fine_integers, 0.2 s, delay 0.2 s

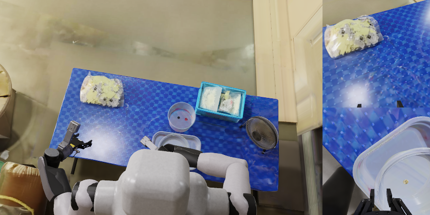R 203 -1 83, 4 -3 -100, 76 -65 5, 23. L 269 421 174, 53 -22 -82, -41 -91 -1, 70. Camera 16 5 1548, 31 2 -95, 7 -100 0
20298,-134,8303,28079,13025,372,2299,26889,42092,17441,28281,-6097,8949,7040

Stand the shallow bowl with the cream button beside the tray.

20314,-159,7743,28026,13023,347,0,26889,42092,17441,28281,-6097,8949,7040
